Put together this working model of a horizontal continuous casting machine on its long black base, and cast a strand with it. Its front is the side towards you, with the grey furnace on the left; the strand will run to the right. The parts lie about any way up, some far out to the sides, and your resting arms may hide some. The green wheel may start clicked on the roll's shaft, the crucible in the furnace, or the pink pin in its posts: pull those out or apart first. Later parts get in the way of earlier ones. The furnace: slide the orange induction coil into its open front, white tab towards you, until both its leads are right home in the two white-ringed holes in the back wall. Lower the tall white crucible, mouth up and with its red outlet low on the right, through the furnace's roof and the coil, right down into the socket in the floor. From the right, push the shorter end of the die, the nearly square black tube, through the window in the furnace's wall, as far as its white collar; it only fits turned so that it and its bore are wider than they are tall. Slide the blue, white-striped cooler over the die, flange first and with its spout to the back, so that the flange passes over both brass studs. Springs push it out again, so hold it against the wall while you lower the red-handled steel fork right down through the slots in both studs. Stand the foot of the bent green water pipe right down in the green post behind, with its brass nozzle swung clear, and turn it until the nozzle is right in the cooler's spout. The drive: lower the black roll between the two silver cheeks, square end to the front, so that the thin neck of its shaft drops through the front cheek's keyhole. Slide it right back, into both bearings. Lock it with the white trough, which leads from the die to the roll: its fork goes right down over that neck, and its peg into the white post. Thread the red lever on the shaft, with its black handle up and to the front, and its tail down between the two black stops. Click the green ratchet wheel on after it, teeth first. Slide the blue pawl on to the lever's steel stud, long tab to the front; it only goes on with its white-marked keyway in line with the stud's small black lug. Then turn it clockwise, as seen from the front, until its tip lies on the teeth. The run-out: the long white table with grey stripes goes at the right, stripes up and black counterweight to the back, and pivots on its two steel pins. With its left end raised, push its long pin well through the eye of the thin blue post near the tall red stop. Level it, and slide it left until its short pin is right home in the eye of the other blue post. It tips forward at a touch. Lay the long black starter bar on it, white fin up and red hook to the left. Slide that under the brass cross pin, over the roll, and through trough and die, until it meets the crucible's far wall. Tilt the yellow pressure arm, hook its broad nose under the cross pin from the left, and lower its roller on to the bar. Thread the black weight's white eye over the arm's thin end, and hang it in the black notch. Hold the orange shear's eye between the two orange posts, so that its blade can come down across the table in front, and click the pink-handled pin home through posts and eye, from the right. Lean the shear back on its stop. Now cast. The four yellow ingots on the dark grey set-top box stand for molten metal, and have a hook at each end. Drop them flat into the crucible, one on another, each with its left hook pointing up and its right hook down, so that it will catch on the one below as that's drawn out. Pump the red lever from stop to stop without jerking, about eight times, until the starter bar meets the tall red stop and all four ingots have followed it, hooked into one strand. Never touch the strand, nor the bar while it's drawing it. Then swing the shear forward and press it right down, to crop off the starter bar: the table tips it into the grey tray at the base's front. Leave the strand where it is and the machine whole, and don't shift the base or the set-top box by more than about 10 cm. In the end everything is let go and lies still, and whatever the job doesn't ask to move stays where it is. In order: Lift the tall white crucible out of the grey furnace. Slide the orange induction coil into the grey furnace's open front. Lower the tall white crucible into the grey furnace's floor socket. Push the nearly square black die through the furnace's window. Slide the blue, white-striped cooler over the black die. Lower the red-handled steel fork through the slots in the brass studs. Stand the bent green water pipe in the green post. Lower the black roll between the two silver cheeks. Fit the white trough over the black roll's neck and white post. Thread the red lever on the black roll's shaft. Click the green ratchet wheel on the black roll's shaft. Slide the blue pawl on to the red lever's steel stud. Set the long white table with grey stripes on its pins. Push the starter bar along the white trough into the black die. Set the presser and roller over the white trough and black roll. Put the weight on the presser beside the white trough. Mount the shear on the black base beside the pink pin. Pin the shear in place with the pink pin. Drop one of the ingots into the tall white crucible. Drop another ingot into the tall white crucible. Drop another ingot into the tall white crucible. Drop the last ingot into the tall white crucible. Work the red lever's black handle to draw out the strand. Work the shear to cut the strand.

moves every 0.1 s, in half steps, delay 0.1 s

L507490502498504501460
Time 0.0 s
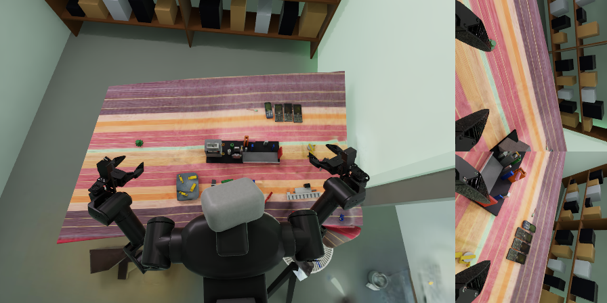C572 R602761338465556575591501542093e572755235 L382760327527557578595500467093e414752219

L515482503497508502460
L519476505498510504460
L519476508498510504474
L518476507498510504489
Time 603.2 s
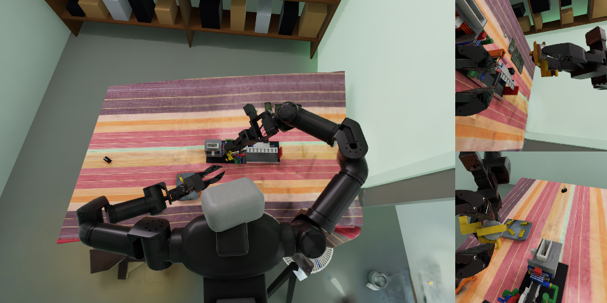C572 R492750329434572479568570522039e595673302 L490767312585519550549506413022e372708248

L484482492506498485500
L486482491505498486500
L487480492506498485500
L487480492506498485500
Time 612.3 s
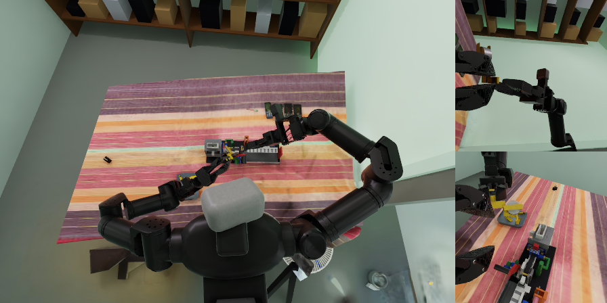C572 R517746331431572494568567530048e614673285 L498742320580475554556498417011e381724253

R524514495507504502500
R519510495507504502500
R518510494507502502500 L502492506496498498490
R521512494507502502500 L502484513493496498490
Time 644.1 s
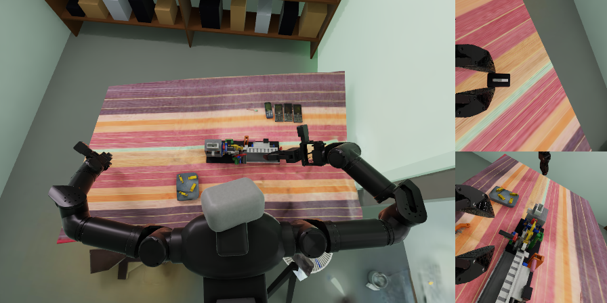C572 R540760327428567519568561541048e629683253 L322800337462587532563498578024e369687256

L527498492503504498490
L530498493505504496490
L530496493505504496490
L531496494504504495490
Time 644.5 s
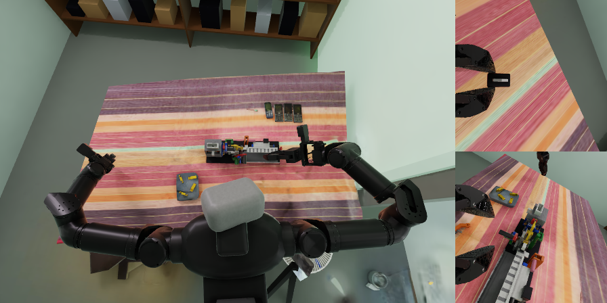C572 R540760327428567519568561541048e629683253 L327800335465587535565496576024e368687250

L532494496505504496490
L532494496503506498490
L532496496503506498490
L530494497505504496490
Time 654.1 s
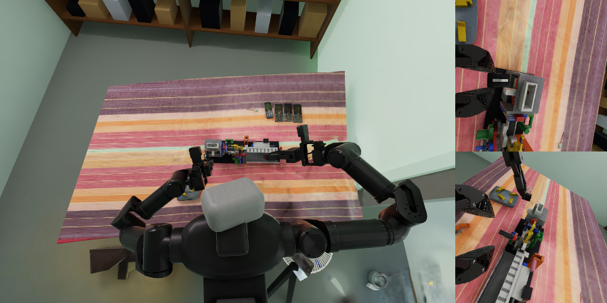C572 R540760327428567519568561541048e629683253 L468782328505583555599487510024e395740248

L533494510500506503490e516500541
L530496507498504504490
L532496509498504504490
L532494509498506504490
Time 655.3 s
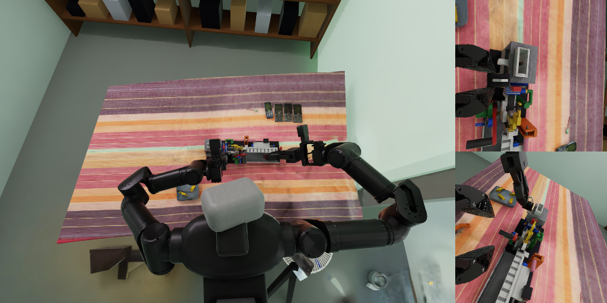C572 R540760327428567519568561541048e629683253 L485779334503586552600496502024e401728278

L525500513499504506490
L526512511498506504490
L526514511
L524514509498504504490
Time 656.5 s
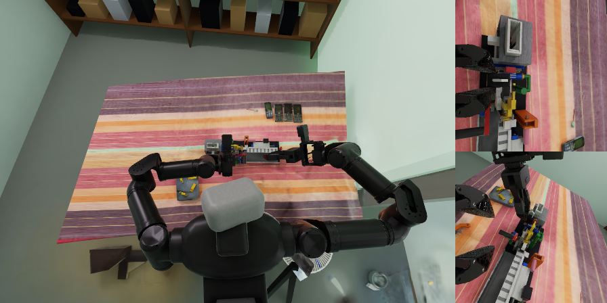C572 R540760327428567519568561541048e629683253 L494785340501587550600500498024e410720291

L500510507
L502508503
L502504506e501482512
L502502509e502476516
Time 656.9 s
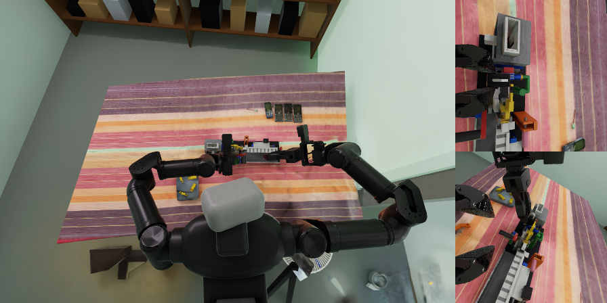C572 R540760327428567519568561541048e629683253 L494787341500587550600501498024e411718292

L498498511
L500500510
L502500509
L502500509
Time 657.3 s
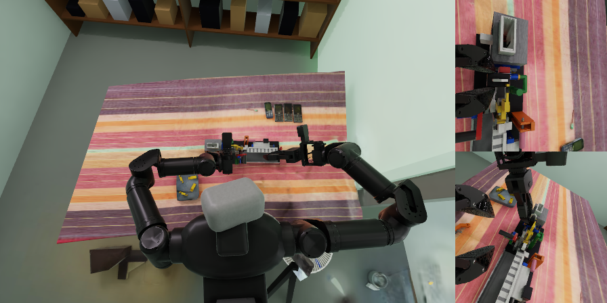C572 R540760327428567519568561541048e629683253 L494787343500586550600501498024e411715294

L503500510e505478514
L503500510e505474516
L500498513
L500500510
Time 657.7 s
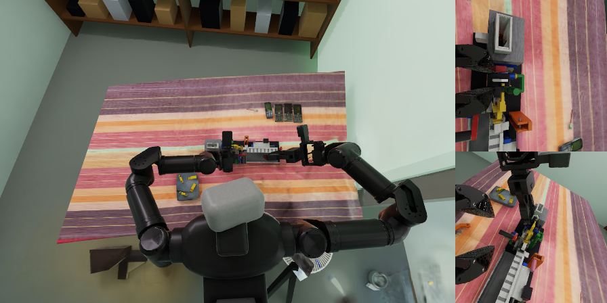C572 R540760327428567519568561541048e629683253 L494787345501587550600501498024e412712296

L500500507
hold
Le501488504
Le501488504
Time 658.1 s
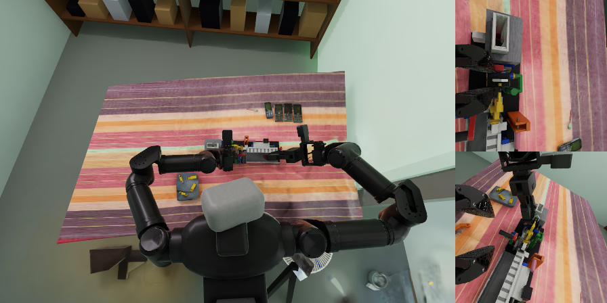C572 R540760327428567519568561541048e629683253 L494787346501587550600501498024e412711297

hold
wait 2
L503502498
L508504497
L509504498
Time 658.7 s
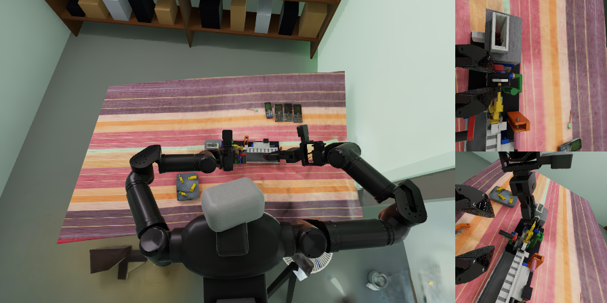C572 R540760327428567519568561541048e629683253 L495787346500587550600501498024e413710297

L509502498e511488512
L510502500e512484513
L511500502
L510502500
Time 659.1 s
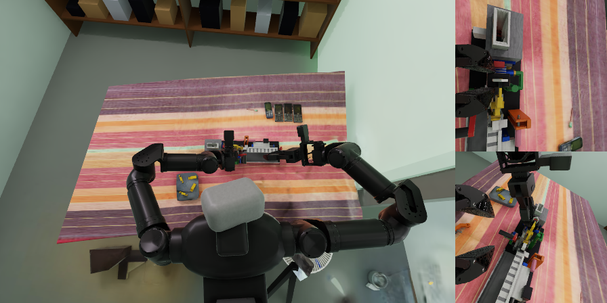C572 R540760327428567519568561541048e629683253 L496788345500587550600501498024e415708299

L506506501
L503508500
L503510500e509486508
L503508500e507482510
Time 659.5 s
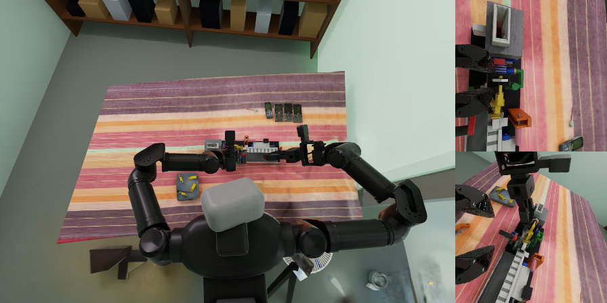C572 R540760327428567519568561541048e629683253 L497789345500587550600500498024e416708299

L500506500
L499508498
L499506498
L499504498
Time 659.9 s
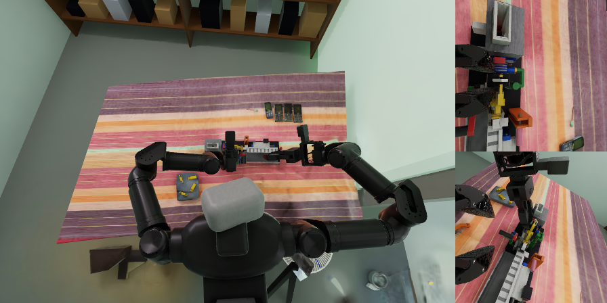C572 R540760327428567519568561541048e629683253 L498790345501586550600501498024e417706300

L499504498e504492505
L499504498e502492503
L498504497
L499504498
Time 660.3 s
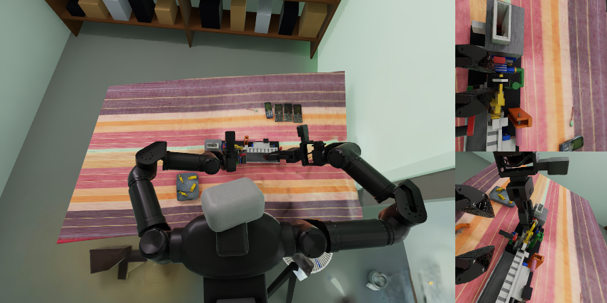C572 R540760327428567519568561541048e629683253 L498790346501586550600500498024e417706301

L499504498
L498504497
L498504497
L499504498
L499504498
L498504497
L498504497
L499504498
L499504498498500501514
L498504497498500501511
L498502497498500501509
hold
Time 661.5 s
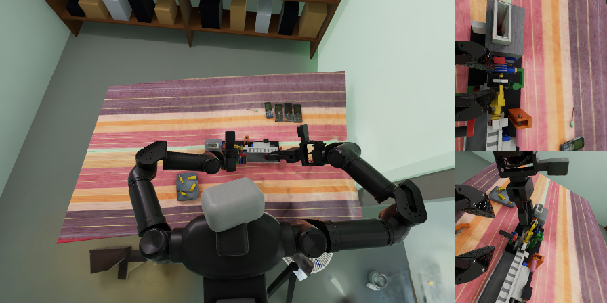C572 R540760327428567519568561541048e629683253 L497790346500587550600501498032e417706301

hold
hold
hold
R502506489502496496482 L501492494
R504512479501490492482 L502482489
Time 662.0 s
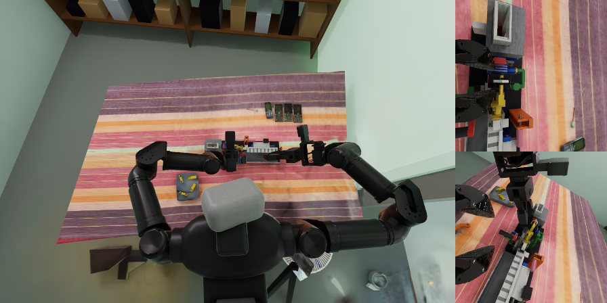C572 R540760327428567519568560542047e629683253 L497790345500587550600501498033e417705301

R505514474502488489486 L503476488
R503510478504486489494 L502476489
R503510480504488492500 L501480492e498474507
R502508483502490493500 L493482490e492468506
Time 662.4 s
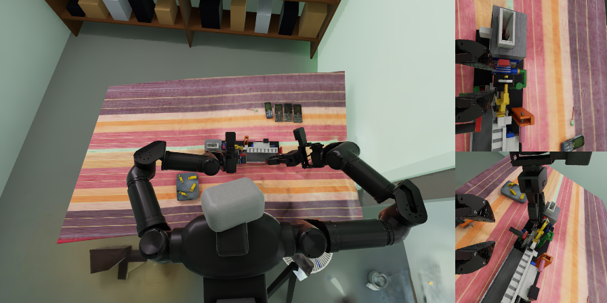C572 R542763322432572514568555548032e629683253 L497786343500587550600501498033e416704301

R503508480502490493500 L484482489
R501508482504490492500 L479482489
R502508483504490492500 L479482489
R502508483502490493500 L479482489
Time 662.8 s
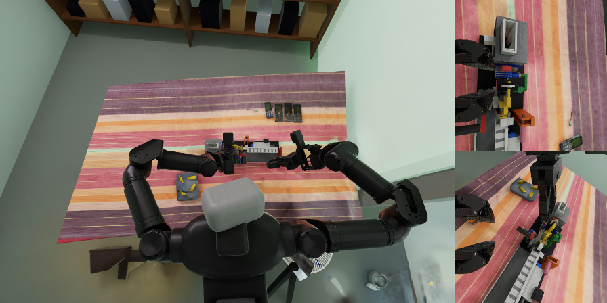C572 R542765318435576511568550554031e629683253 L494783341500587550600501498033e413699301

R502508483502490493500 L480482487e483466501
R502504489502494496500 L487486492e492464503
R500504490502494496500 L480494497
R499506488504494495500 L473500498
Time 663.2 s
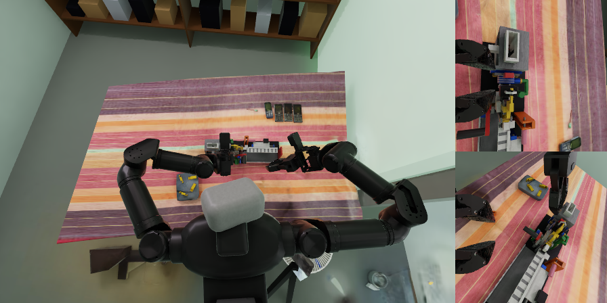C572 R543767315438578508567546558031e629683253 L491780339500587550600501498033e410694301

R498506487502492493500 L469502499
R499508486502492493500 L472500499
R500508487502492493500 L470500500e478476491
R500508487501492494500 L469500499e480472493
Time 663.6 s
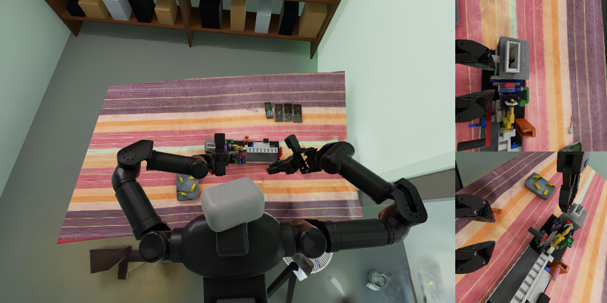C572 R543769312441581506565543562031e629683254 L485780339500587550600501498033e405693299

R500508487502492493500 L467500500
R499508486502492493500 L469502499
R496508485501492494500 L470500497
R498508487501492494500 L470500497
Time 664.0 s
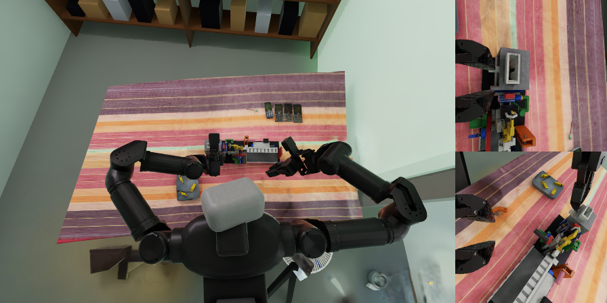C572 R543771310445583504564539566031e629683255 L479780338500587550600501498033e401689297

R496510485502492493500 L470500497
R496510485502492493500 L469500499
R495510484501492494500 L469500499
R496512485502492493500 L470500500
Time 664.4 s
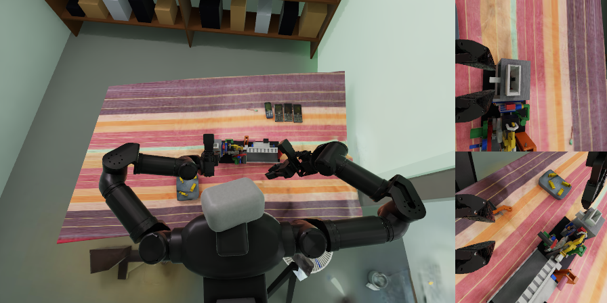C572 R542772307448585503562535570031e629683257 L473780338500587550600501498033e396688293

R495512484502492493500 L472500499
R495510484501492494500 L472500499
R493514480501490492500 L483500498
R489516478503488490500 L494500499
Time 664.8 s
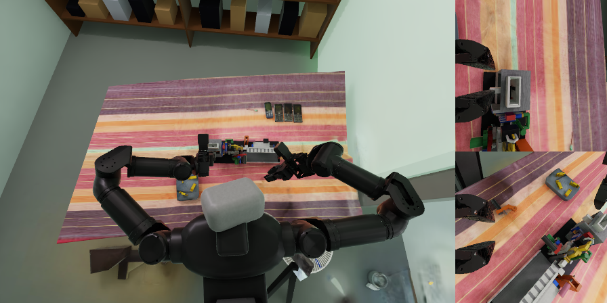C572 R541774305452588502559531574031e628682259 L468780338500587550600501498033e392687290

R485516474501486492500
R485518474502486489500
R487518477502488489500
R486516475501488492500
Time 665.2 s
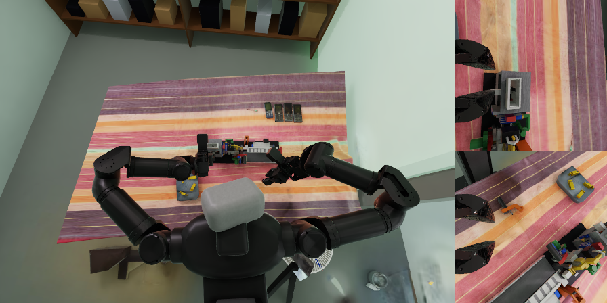C572 R539777301459591500555525580031e626682265 L467780338500587550600501498033e391687290

R487516477501488492500
R485516474501488492500
R485518474501488492500
R485518474501488492500
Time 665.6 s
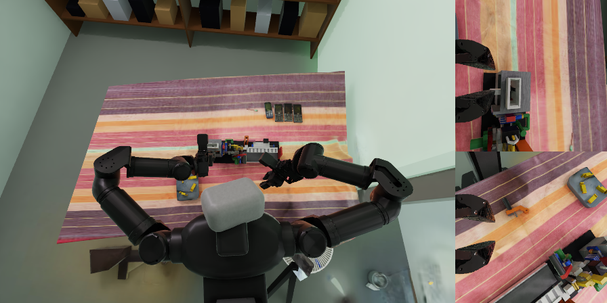C572 R536781297465593498550521584031e623681272 L467780338500587550600501498033e391687290

R488512481500492493500
R487510482500492493500
R483514485503490490500
R481516482503488490500
